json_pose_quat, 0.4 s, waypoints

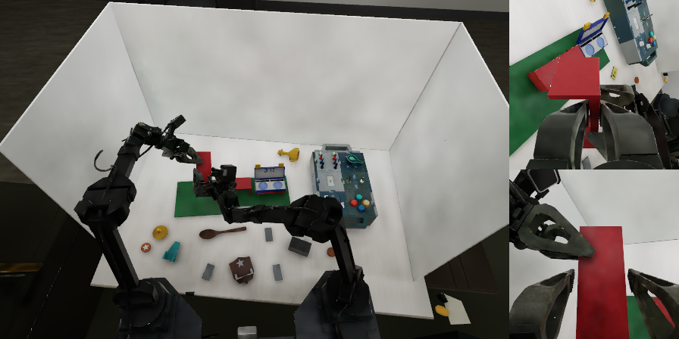R 411 131 238, 88 45 -14, 33 -80 -49, 65. L 433 150 265, -5 -73 -69, -46 -59 66, 10. Camera -167 -8 1059, 57 -4 -82, -6 -100 1
{"right": {"position": [0.411, 0.131, 0.238], "rotation": [0.314, -0.756, 0.017, -0.574], "gripper": 0.065}, "left": {"position": [0.433, 0.150, 0.265], "rotation": [0.390, 0.890, -0.227, 0.071], "gripper": 0.010}}

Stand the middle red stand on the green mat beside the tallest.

{"right": {"position": [0.412, 0.132, 0.236], "rotation": [0.312, -0.757, 0.017, -0.574], "gripper": 0.066}, "left": {"position": [0.433, 0.150, 0.264], "gripper": 0.000}}
